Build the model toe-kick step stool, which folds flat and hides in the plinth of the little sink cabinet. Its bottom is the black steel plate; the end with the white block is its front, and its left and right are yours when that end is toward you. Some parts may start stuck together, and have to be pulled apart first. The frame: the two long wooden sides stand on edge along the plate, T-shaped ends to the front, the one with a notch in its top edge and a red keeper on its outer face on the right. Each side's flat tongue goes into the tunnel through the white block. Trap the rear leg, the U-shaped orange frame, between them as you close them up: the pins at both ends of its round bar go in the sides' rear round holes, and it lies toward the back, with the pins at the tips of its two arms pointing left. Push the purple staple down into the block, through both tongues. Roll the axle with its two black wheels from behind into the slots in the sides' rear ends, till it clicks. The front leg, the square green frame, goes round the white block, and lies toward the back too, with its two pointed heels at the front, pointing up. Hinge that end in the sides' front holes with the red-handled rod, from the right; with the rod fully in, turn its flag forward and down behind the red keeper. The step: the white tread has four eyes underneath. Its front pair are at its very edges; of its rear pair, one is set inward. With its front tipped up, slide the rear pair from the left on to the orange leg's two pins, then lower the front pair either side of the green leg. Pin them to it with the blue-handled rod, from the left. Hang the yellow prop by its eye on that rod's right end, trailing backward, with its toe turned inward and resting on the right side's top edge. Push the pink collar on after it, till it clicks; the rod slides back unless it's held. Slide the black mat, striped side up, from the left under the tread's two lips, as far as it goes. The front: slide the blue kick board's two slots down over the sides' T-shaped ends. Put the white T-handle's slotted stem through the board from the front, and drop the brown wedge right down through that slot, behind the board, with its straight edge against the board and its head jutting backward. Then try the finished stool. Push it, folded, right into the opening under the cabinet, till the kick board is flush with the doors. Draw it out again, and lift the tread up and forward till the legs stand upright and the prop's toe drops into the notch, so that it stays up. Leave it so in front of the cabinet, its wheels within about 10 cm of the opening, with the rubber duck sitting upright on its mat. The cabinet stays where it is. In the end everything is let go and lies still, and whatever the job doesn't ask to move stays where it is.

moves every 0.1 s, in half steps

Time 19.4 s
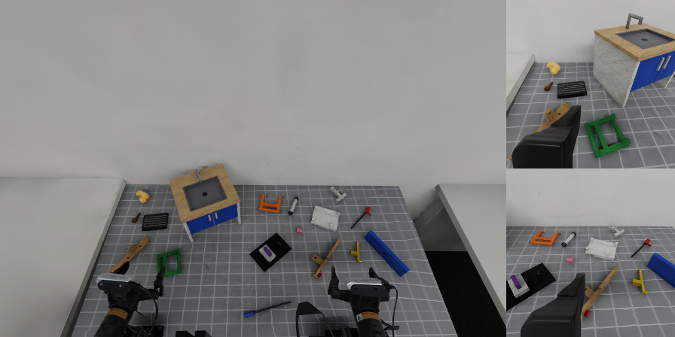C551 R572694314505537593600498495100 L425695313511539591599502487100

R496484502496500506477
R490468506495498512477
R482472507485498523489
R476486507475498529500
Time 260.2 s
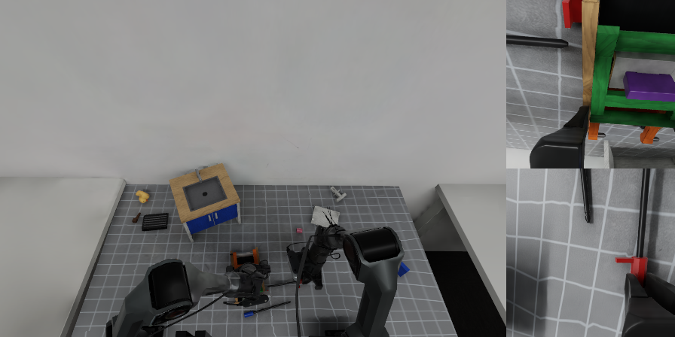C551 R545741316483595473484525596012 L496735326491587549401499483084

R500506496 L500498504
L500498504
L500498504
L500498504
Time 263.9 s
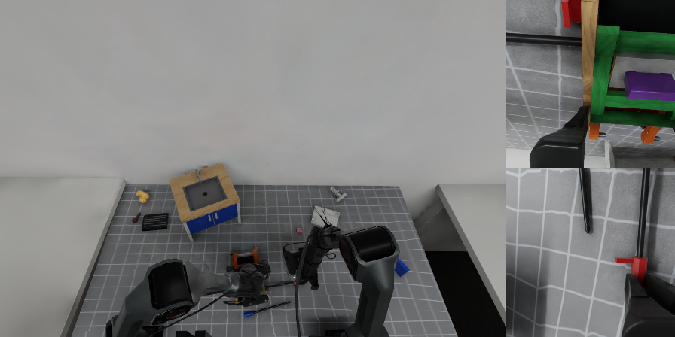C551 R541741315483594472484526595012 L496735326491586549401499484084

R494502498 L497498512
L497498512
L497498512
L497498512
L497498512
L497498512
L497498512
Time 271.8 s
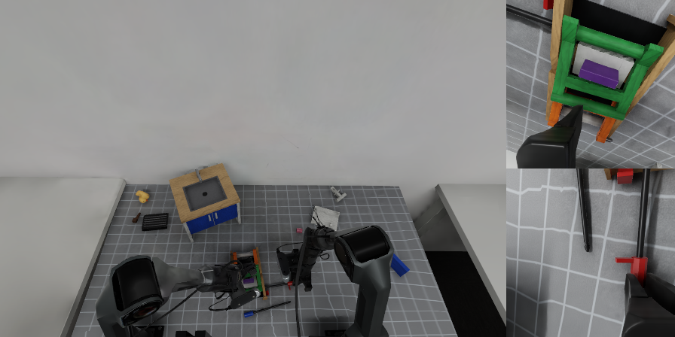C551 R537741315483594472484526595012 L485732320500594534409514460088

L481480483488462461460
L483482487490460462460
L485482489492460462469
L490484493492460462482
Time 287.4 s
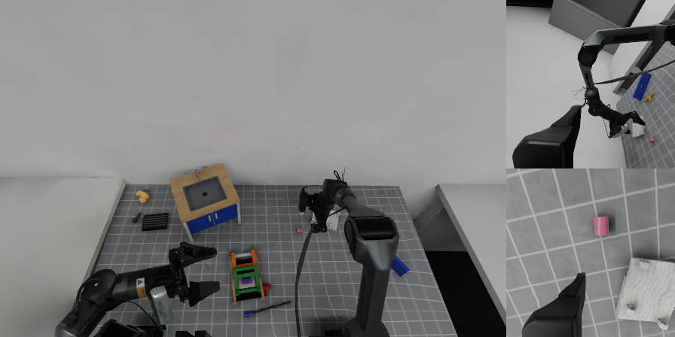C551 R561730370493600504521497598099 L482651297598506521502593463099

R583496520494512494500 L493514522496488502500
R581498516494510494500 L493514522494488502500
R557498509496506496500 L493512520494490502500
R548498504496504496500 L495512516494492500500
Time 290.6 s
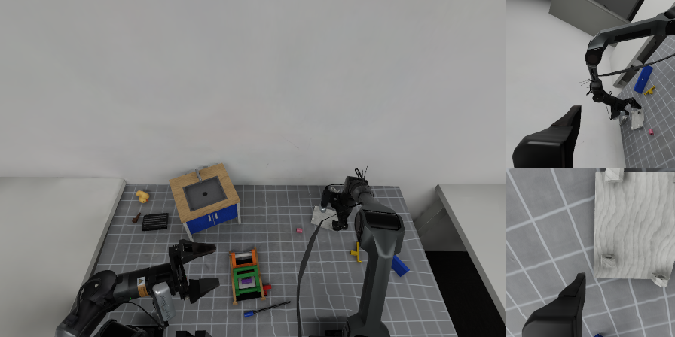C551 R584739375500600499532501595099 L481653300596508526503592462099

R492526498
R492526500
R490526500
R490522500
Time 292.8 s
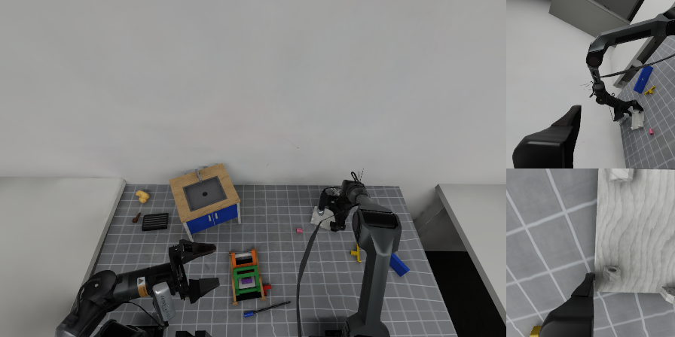C551 R583742375500600500532500595084 L481653300596508526503592462099

R495426518515498489490
R492410532529496483490
R484410543539492480490
R478414549545492480490
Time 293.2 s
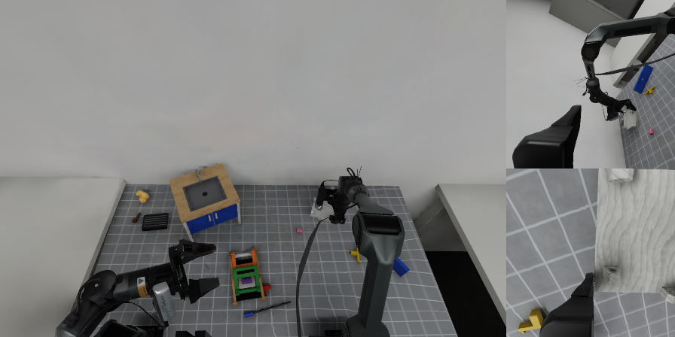C551 R581730379509599514529484594084 L481653300596508526503592462099

R472414549547490484490
R466412548547490486490
R458406544548488490490
R452402542550486494490
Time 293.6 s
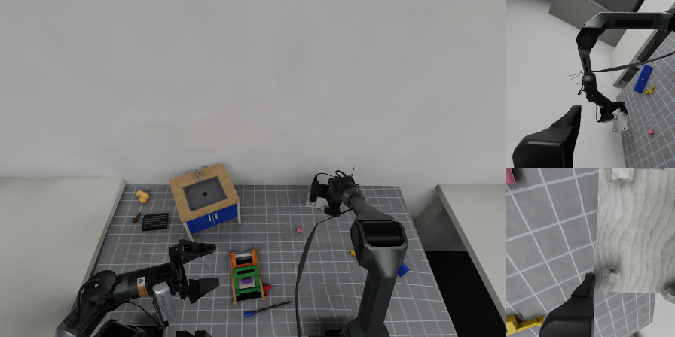C551 R575718386515591538521460589084 L481653300596508526503592462099

R444400537550482498490
R437398531548482500490
R429398522546480504490
R423396516546478506490
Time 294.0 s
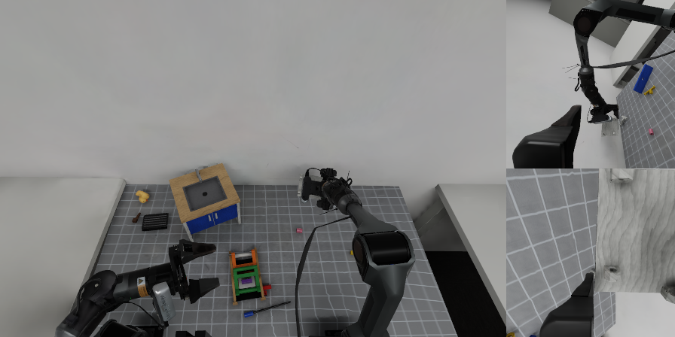C551 R565704390510579560511439578084 L481653300596508526503592462099

R416398506545474510490
R412398500543472512490
R407400489541470514490
R405400481539470516490
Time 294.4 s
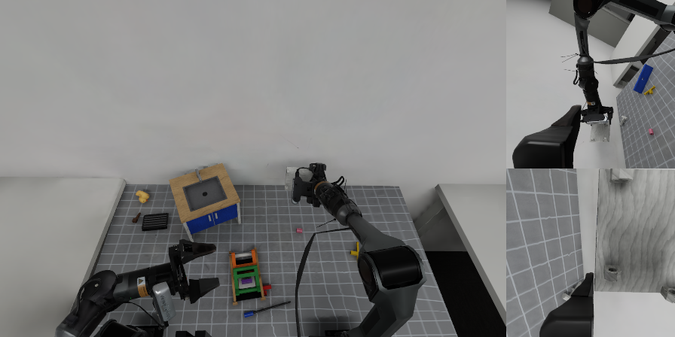C551 R550690389494565576504424565084 L481653300596508526503592462099

R402404469537468518490
R402406461535468520490
R412418456529470519490
R424426456525472519490
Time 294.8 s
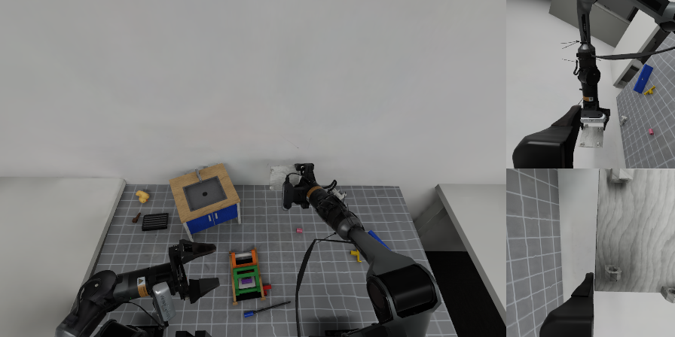C551 R535678382475550583502415552084 L481653300596508526503592462099

R434434457521474517490
R436440453519474517490
R435442449517472515490
R437444447515472515490
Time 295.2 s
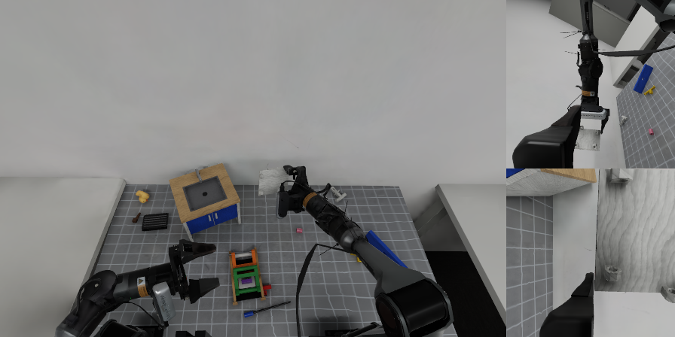C551 R525671374459541582501411545084 L481653300596508526503592462099

R439446441515472515490
R441450437513472515490
R443452435513472517490
R444454431511472517490
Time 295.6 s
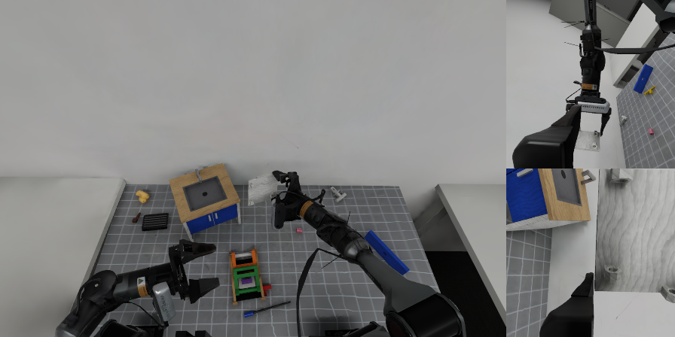C551 R515666364444533576501408540084 L481653300596508526503592462099

R446456427509470516490
R450458424509470516490
R454460420507470516490
R456464418505470514490
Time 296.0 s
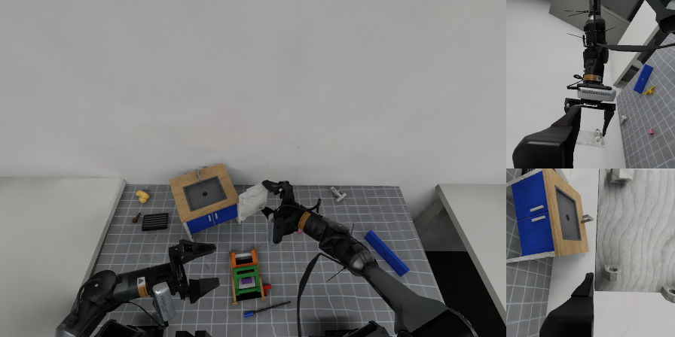C551 R507661351430526566501407537084 L481653300596508526503592462099

R458466416505470514490
R471474443504480510490
R475476441502480510490
R475476433502476510490
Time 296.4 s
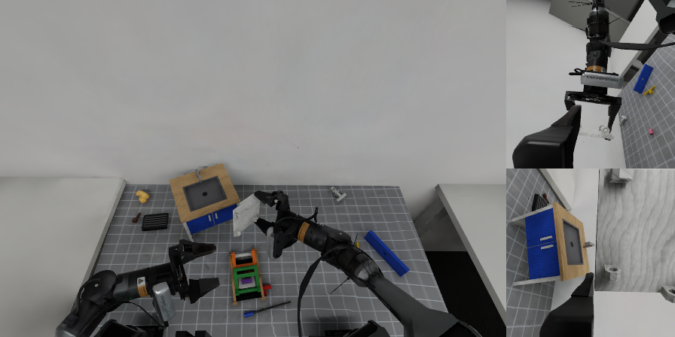C551 R502659341421522557500407537084 L481653300596508526503592462099

R472476417501472512490
R479478439502478510490
R481480437500478510490
R482482429500476510490
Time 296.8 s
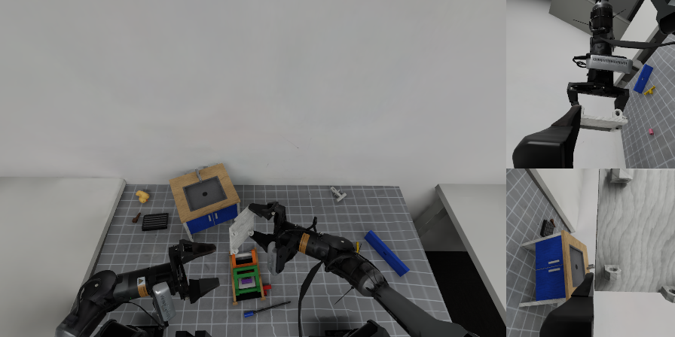C551 R498657330413519546499407537084 L481653300596508526503592462099

R482484419499474510490
R485484437498480508490
R489486446498482506490
R494488452500484506490
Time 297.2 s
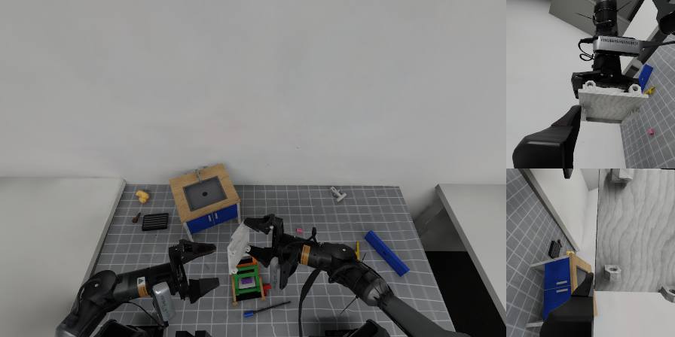C551 R496657319408517535497407538084 L481653300596508526503592462099

R496488454500484504490
R496488460500486504490
R496488466498490504490
R497490472498492504490
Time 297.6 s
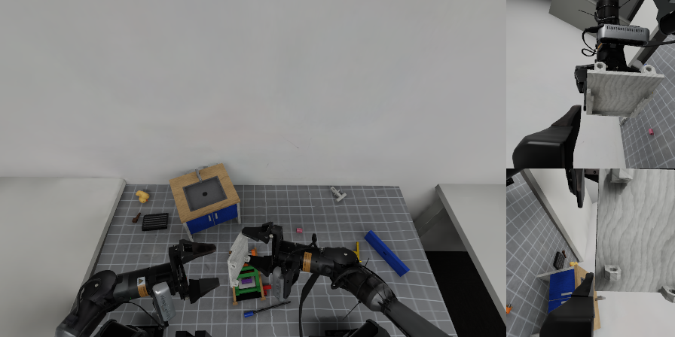C551 R495657313405517528495408538084 L481653300596508526503592462099

R499490476500492504490
R499490478500494504490
R499488478500494506490
R499488478500494504490
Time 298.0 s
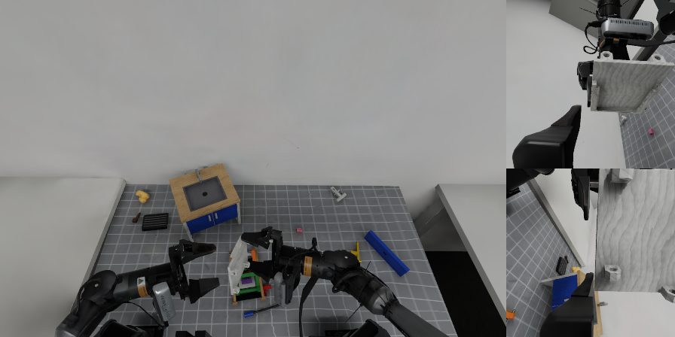C551 R495657310404517524494408538084 L481653300596508526503592462099

R499488486500496504490
R500488492
R500490496
R500490496
R500490496
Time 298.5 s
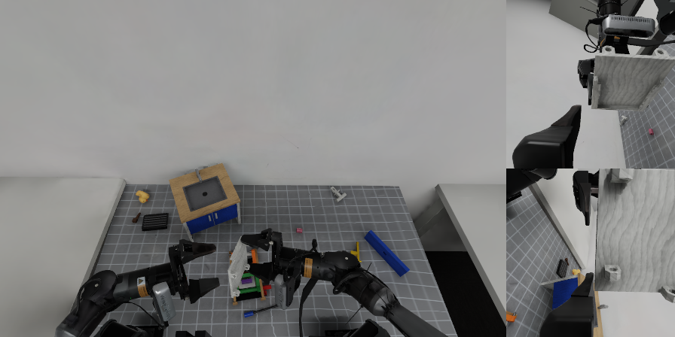C551 R495656308404516523494408538084 L481653300596508526503592462099

R500490498
R500492500
R500494500
R500496502
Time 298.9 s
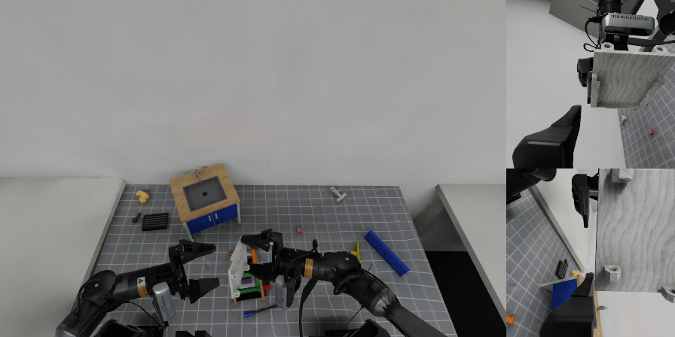C551 R495656308404515523494408538084 L481653300596508526503592462099

R500496502
hold
L522496497500504498500
L540492492500506496500
L536492496
L535496512
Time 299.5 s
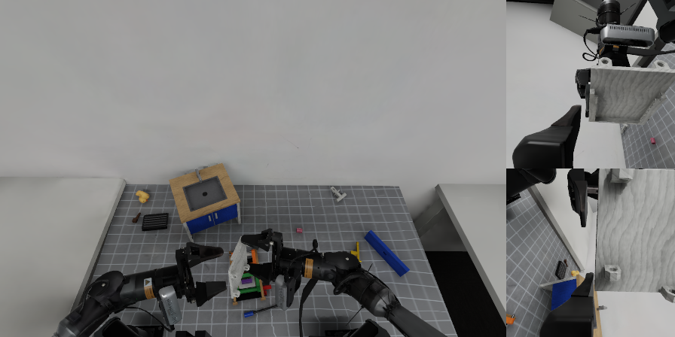C551 R495656308404515523495408538083 L486652298597506523504593462099

L535498514
L531500512
L525500513
L523500511
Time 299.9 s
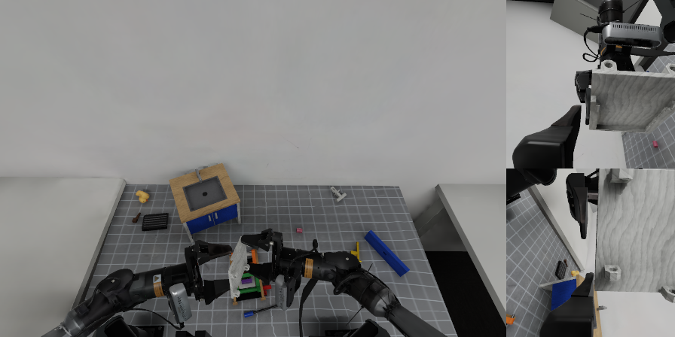C551 R494656308404515523495408538083 L490652299597506524504592462099

L523500511
L523500511
L520500509
L520500509
